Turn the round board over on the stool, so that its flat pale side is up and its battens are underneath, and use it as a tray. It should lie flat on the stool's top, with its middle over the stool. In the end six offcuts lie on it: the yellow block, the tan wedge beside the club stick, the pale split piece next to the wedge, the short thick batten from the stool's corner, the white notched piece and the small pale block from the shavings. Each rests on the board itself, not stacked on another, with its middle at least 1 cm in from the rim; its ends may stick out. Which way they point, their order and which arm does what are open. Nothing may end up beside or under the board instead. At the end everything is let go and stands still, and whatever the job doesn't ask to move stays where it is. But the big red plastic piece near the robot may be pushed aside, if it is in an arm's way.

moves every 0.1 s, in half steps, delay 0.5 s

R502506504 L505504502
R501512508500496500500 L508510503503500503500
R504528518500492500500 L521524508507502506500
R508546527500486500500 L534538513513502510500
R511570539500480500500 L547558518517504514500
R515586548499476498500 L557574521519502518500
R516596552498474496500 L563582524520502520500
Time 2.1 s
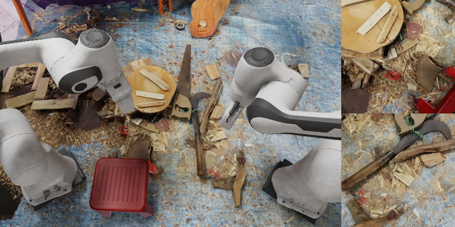C563 R558697351504600499556498583078e649607285 L456693363501600501558501419079e362608296

R517598554498474496500 L565584528520502522500
R515596554498474496500 L567580534520502522500
R515594553498474496500 L569578533520502520500
R515594553498474496500 L571578532520502520500
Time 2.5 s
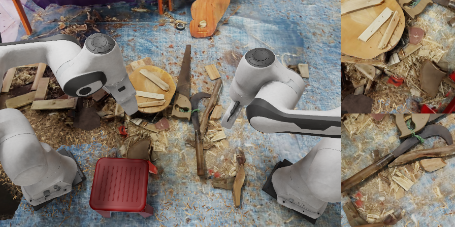C563 R559704355502600500549499587078e646605289 L462698364498600510556509418079e369605299

R516594552500474496500 L571578532519502518500
R516594552500472496500 L572578529521502517500
R516594552500472496500 L572580529520502515500
R516594552498472496500 L574580529517502514500
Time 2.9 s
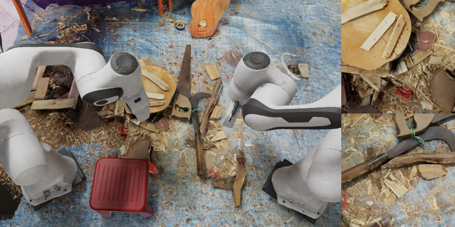C563 R560714362501600500540500592078e639602296 L469707367490598520553522418079e382602305

R515594554498474496500 L573582527517502514500
R512592556498474496500 L573582527517502514500
R508592558498474496500 L571582528518500516500
R505594557498474496500 L570580526519500518500
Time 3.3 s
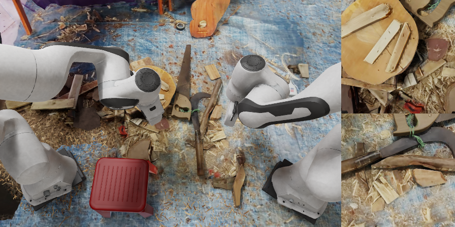C563 R562725368500600500528500596078e628601305 L477716371482593532549536421079e397601315

R505596557498474496500 L570580526521500517500
R508596558498476496500 L561580525521502517500
R509598560498476496500 L552582527521502517500
R508598558498476496500 L531584535523502516500
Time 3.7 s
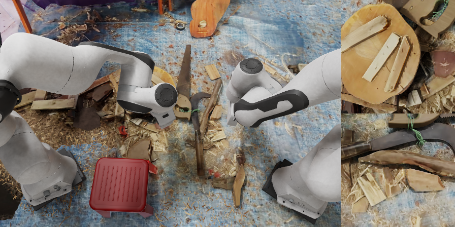C563 R564737375500600501516499599078e617602315 L486726374478588541544547424079e411604325

R507598556497476499500 L512584543523502516500
R505594550497476499500 L500580544522500514500
R505592546498478501500 L492574541519500513500
R502582534498484501500 L495558533516500511500
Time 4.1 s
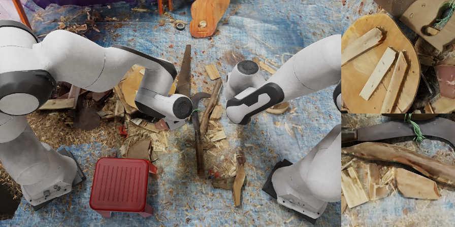C563 R566749383500600501502499600078e604607327 L494737378471581551538559428079e425612335

R499572527498488501500 L500544524515500509500
R496562515498492501500 L504526514511500504500
R493554510 L508516508508500503500
R493550505 L508510503507502501500
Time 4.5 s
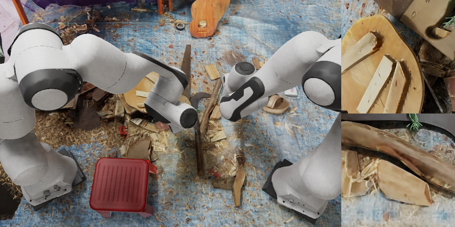C563 R568761390500600501491499600078e596614338 L493747384466574558533567434079e433618340

R497548503 L506508504507500501500
R497548503 L503508503507500501500
R500548504 L503508503505500502500
R500542504 L503510503
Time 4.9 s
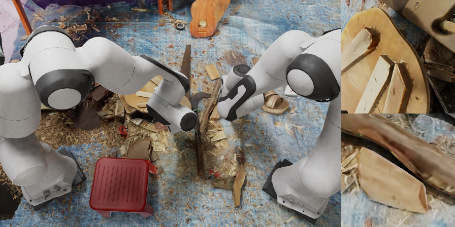C563 R568768392500600501487499599078e593619345 L492751386465572560531569435079e437621342

R498538505 L505510502
R497530503 L503508501
R496524502 L501504502
R492520497
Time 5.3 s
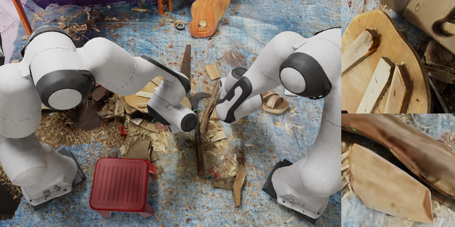C563 R568772392500600501487499599078e592622348 L493750386465571561531571436079e437621342

R489518496
R487518490 L500496500
R484518488 L499496498
R485518487 L499496498
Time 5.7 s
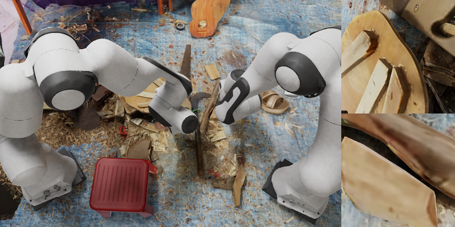C563 R568774392500600501487499599078e590624350 L493752386464570562531571437079e438622342

R485518487 L499496498
R491518484 L499496498
R496518480 L499496498
R501516473
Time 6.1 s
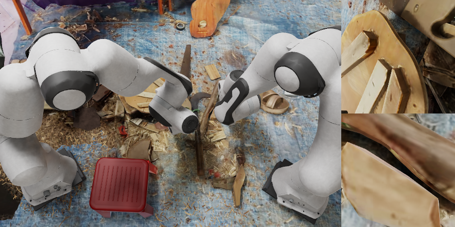C563 R566774391500600501486499599078e590624350 L493752387464570562531571437079e438623342

R505516463
R510516454 L499496498
R511514447
R512512444
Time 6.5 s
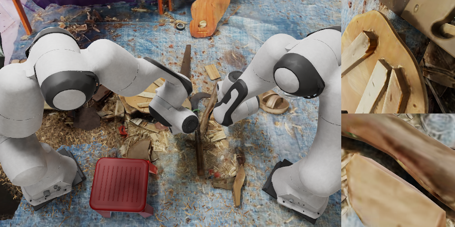C563 R565775390500600501486499599078e589624350 L493752387464570562531571437079e438623342

R512510444
R512506449
R511504451
R508498459
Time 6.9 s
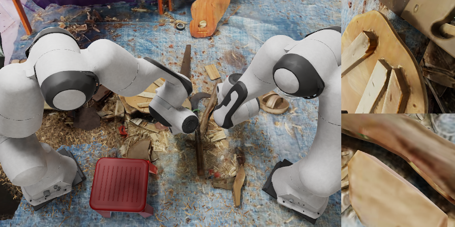C563 R565776386499600501485499599078e589624350 L493752387464570562531571437079e438623342

R507494466
R504480479
R502468486 L497500499
R508446492500502500500 L496500500
